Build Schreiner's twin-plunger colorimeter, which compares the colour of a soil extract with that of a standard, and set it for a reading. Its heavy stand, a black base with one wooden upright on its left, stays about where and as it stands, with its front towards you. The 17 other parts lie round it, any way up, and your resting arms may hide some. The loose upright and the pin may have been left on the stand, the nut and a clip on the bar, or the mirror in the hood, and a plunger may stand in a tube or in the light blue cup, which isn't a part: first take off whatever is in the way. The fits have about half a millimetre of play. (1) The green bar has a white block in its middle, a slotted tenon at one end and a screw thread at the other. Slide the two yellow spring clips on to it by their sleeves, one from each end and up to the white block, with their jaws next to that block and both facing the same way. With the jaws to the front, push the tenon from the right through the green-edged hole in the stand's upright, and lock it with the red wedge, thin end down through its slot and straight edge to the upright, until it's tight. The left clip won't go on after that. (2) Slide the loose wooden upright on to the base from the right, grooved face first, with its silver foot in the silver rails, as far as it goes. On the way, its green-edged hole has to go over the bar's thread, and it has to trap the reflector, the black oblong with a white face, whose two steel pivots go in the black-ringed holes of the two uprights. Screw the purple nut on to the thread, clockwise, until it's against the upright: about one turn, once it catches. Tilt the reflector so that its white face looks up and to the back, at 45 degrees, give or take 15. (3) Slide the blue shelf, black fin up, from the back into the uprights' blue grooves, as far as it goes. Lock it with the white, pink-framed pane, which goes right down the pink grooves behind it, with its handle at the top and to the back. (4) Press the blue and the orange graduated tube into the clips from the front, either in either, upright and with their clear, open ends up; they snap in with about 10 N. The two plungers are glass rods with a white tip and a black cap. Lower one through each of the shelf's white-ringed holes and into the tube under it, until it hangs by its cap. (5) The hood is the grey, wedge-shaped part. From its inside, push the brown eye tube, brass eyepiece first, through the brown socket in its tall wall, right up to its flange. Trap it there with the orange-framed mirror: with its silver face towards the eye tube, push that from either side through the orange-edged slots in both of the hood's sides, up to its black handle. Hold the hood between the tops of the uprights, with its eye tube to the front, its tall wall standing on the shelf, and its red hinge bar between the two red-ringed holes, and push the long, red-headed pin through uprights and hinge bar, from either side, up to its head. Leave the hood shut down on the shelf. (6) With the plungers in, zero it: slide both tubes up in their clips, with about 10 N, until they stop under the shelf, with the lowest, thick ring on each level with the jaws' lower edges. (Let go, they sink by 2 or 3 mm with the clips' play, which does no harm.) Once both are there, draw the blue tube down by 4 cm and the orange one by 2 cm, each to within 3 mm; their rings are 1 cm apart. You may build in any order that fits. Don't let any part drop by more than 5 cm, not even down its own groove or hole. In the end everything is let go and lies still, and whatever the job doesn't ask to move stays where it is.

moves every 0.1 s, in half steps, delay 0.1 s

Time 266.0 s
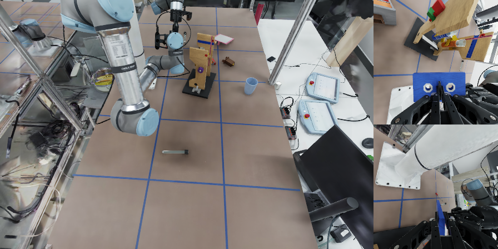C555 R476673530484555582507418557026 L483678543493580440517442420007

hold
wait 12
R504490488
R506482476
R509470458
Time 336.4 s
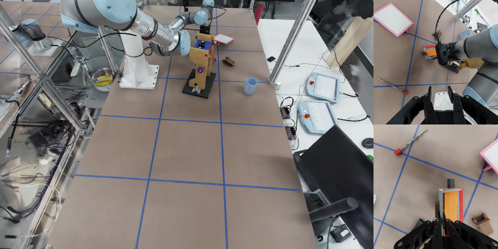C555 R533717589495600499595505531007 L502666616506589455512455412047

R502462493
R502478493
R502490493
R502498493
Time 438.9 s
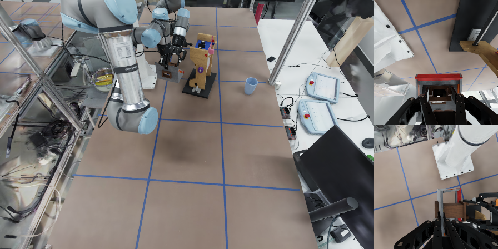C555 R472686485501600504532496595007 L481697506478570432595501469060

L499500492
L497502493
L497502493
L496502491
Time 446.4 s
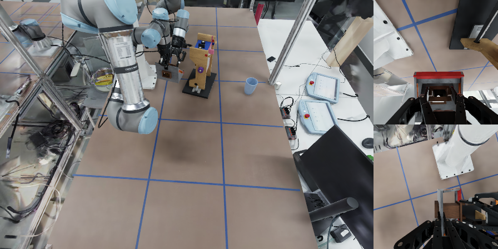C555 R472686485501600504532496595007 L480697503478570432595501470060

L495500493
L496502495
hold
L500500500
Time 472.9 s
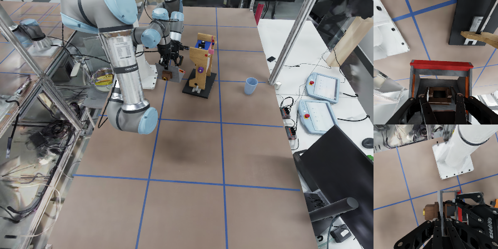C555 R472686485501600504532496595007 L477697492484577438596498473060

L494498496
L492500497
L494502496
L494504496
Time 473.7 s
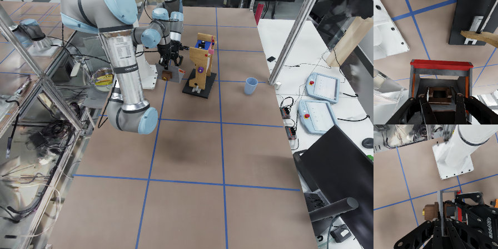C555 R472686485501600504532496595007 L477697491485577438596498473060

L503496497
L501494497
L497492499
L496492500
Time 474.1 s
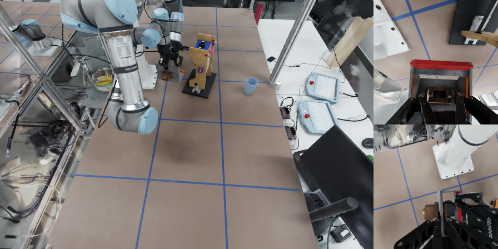C555 R472686485501600504532496595008 L477698491484577438596498473060

L493494498
L490498497
L490500495
L491502493
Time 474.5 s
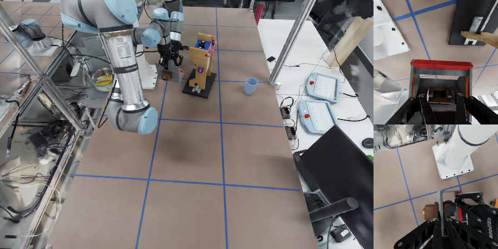C555 R472685485501600504532496595007 L477697492485577439596498473060

L491504495
L493506494
L496506495
L498506494
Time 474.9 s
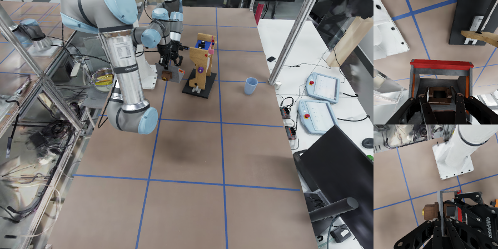C555 R472686485501600504532496595007 L476697491485577438596497473060

L498506494
L500506496
L502504495
L500500496
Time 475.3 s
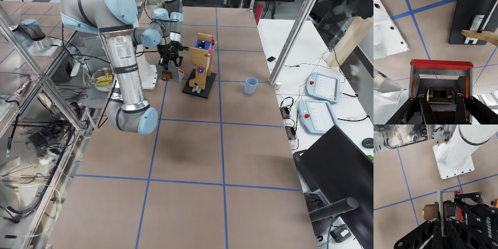C555 R472686484501600504532496595008 L477698491485577438596497473060

L499494496
L497494497
L497494499
R500498504 L497494497
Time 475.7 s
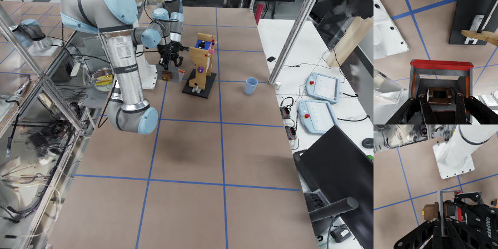C555 R472686484501600504532496595008 L477698491485577438596498473060

L497496497
L500500500
hold
L501500502
hold
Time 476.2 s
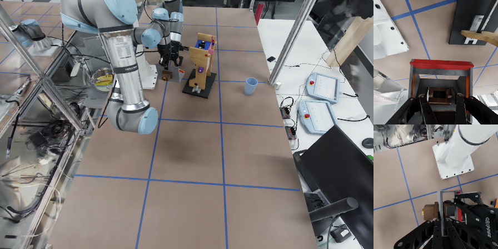C555 R472686485501600504532496595008 L477698491485577438596498473060

hold
hold
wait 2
L500500500502500499514
L500500500502500499511
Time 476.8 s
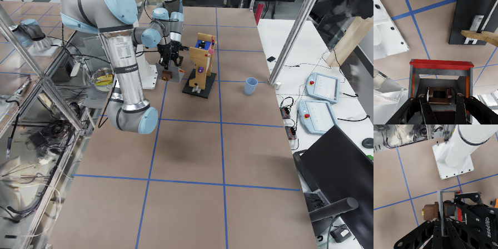C555 R472685485501600504532496595008 L477698491485577438596498473060

L500500500502500499511
L500500500500500500511
L499500498500500500508
hold
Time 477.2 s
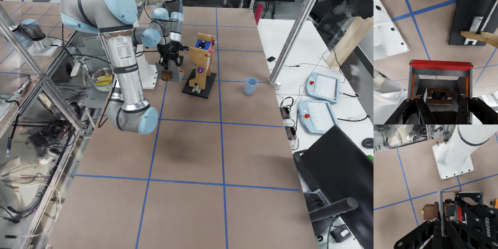C555 R472685485501600504532496595007 L477698491485578439596498473072

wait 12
L502500510499502498500
L505498517
L509496529499506496500
L513496540498508494500
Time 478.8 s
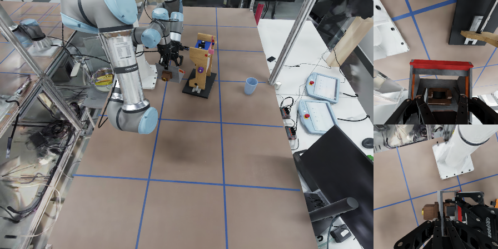C555 R472686485501600504532496595007 L477698492485577439596497473071

L518494540498510494500
L518496540498508494500
L514496529498506494500
L512498521
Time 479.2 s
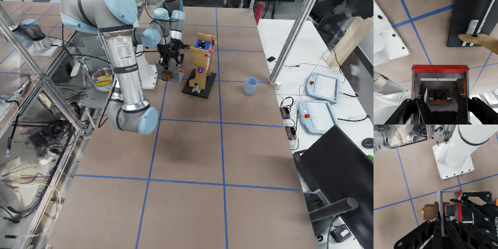C555 R472686485501600504532496595007 L478697496484577438595495469071

L509498512
L507498508
L506498504
L506500504
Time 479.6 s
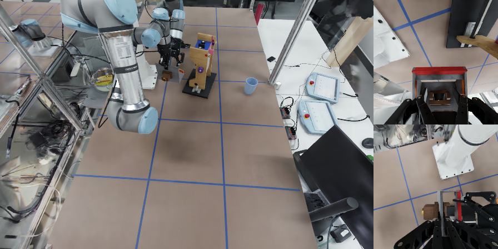C555 R472686485501600504532496595007 L479697497484577438595494468071

L503500503
hold
hold
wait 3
L500500500501500502466
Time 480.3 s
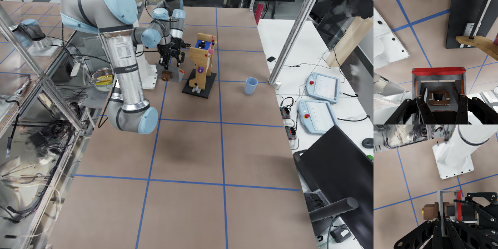C555 R472686485501600504532496595007 L479697498485577438595494468071

L500500500501500502466
L500500500501500502466
hold
L499500498502500499480
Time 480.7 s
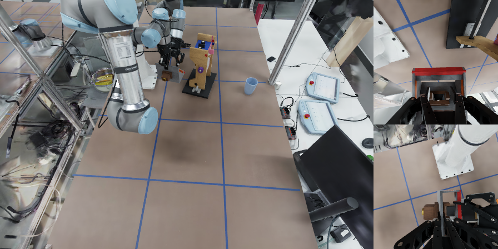C555 R472686485501600504532496595007 L479697498484577438595494468050

L499500498500500500495
hold
hold
hold
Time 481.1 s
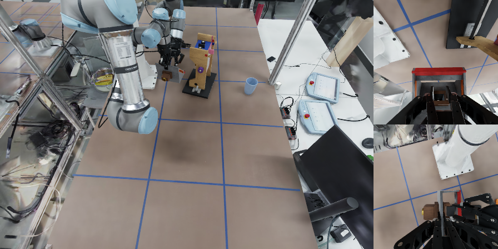C555 R472686485501600504532496595007 L479697498484577438595494468037

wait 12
L499500498
L499500496
L498500494
L499498492
L498498490
L498496490
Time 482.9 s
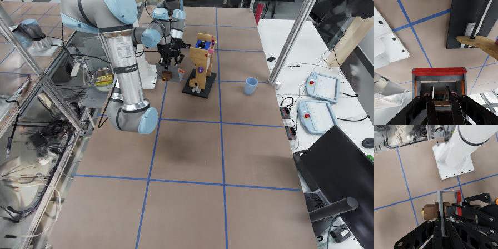C555 R472686485501600504532496595007 L479697498484577439595494468037

L498496490
L498496490
L498496490
L498496490
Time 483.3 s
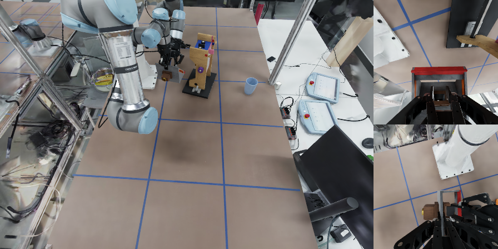C555 R472686485501600504532496595007 L479697497484577439595494468037

L498498490
L496498491
L496498491
L496496491
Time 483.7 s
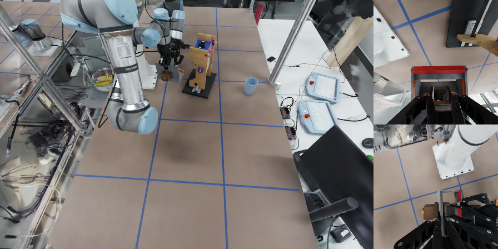C555 R472686485501600504532496595007 L478697496484577439595494468037

L498496490
L498496490
L498496490
L498496490
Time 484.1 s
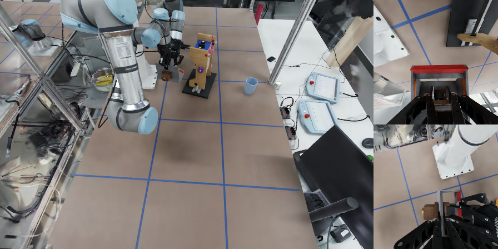C555 R472686485501600504532496595007 L478697495484577439595494468037

L497496488
L498496490
L498496490
L496496491
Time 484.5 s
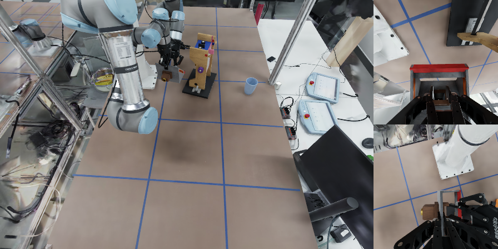C555 R472686485501600504532496595007 L478697494484577439595494468037

L496496491
L496496489
L497496488
L498498490
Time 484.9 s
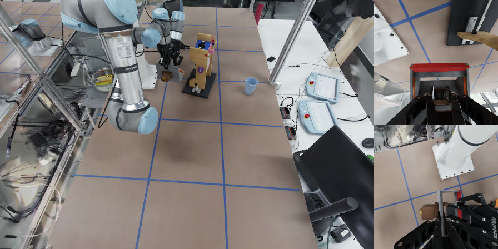C555 R472686485501600504532496595007 L478697494484577439595494468037

L499496492
L500496494
L500496496
L499496496
L499496496
L500500500
hold
L501500502
L501502504
L500502506
L501502508
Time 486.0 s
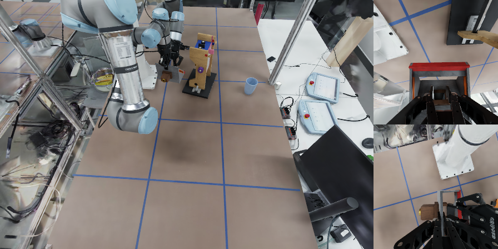C555 R472686485501600504532496595008 L477698493484577438595494468037

L501502508
L501502508
L502502506
L502502506
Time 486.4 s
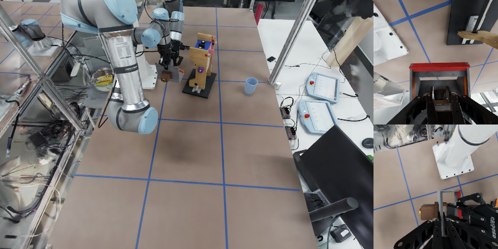C555 R472686485501600504532496595007 L477698493484577438595494468037

L501502504
hold
hold
hold
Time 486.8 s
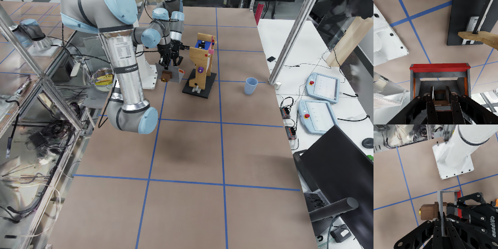C555 R472686485501600504532496595007 L477698494484577438595494468037

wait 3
L503488507500500500518
L507476517500500500518
L511458539500500500518
L514444559502500499518
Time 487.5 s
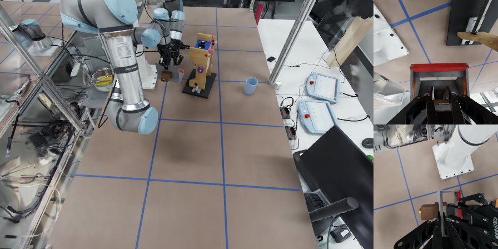C555 R472686485501600504532496595007 L478697495484577438595494468044

L522444588506502498505
L528446609511502496500
L537468644519504493500
L546488673524506491500
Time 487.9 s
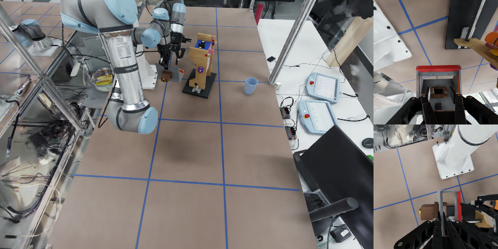C555 R472686485501600504532496595007 L480690504485578440595494468055

L555512695530508488500
L561530710534510487500
L565544715537510485500
L568556718541510484500
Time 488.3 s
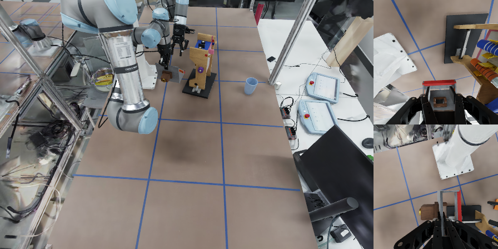C555 R472686485501600504532496595007 L487691526487585450593493464055

L571564715545512483500
L574568712548512479500
L581572702553514477500
L588576693557516476500
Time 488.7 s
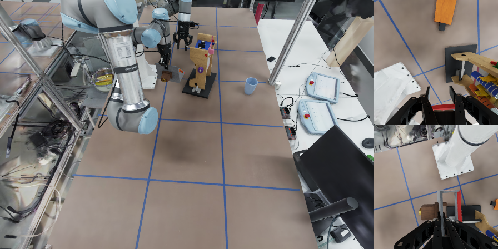C555 R472686485501600504532496595007 L495698551492594466591493459055

L597580672566518472500
L607584652573518472500
L603596616573518472500
L600608585571518472500
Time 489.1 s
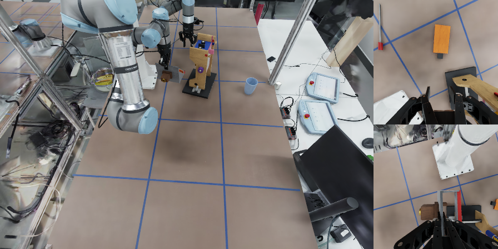C555 R472686485501600504532496595007 L507708573501600492587495452055

L577618560556514478500
L557624542541512484500
L535610529524508491500
L521594522513506495500
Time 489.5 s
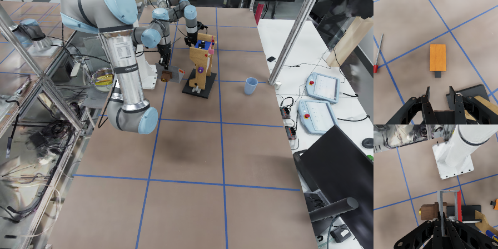C555 R472686485501600504532496595007 L518721581512598516584499446055

L511564513506504498500
L506542509
L501524504
L499514503
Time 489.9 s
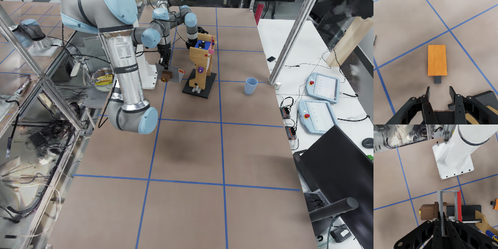C555 R472686485501600504532496595007 L520730583514597520583500444055

L498508501
L496506501
L496504500
hold
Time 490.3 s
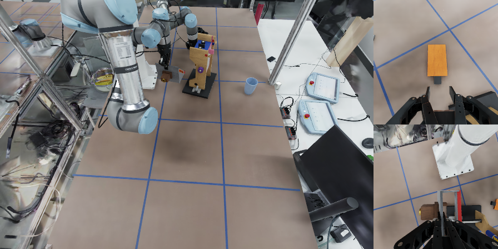C555 R472686485501600504532496595007 L520731584514597520583500444055

hold
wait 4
L503508503
L504518505
L507540508
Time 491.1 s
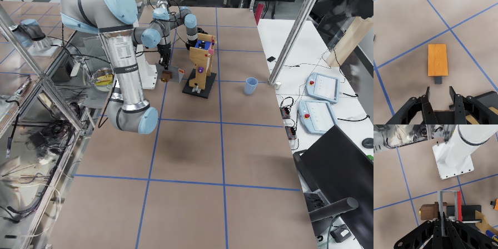C555 R472686485501600504532496595007 L519731584513597520583500444055

L509560512
L510570513
L510576515500498500500
L510570515
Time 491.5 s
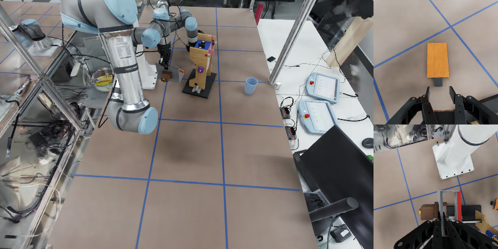C555 R472686485501600504532496595007 L520737585513597520583500444055

L508562514
L506552510
L506544509
L505530507
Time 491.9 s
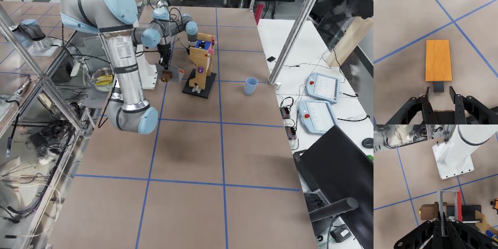C555 R472686485501600504532496595007 L521745586513597520583500444055

L501520504
L501512502
L501506502
hold
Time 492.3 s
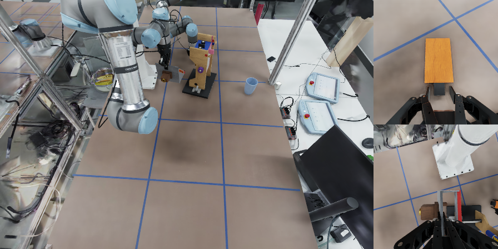C555 R472686485501600504532496595007 L522748587513597520583500445055

hold
hold
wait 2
L500500500500500500460
L500500500500500500460
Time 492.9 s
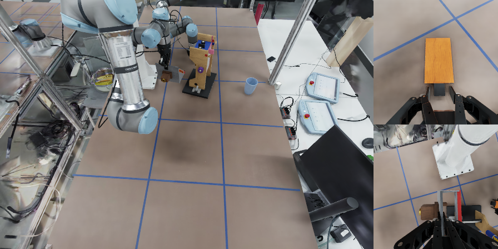C555 R472686485501600504532496595007 L522748587513597520583500445055

L500500500500500500460
hold
L500500500500500500460
L500500500500500500470
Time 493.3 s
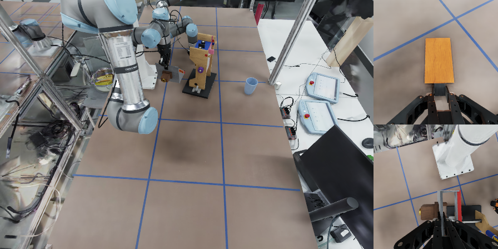C555 R472686485501600504532496595007 L522748587513597520583500445030

L500500500500500500470
L500500500500500500470
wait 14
L500490500
L500480500
L500460500
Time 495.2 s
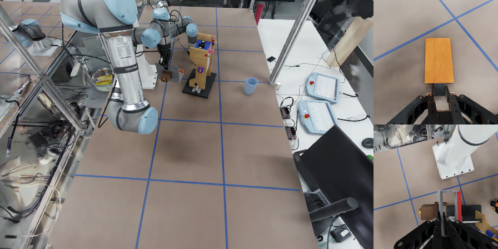C555 R472686485501600504532496595007 L522748587513597520583500445030

L499442498
L502428499
L502420499
L502426499
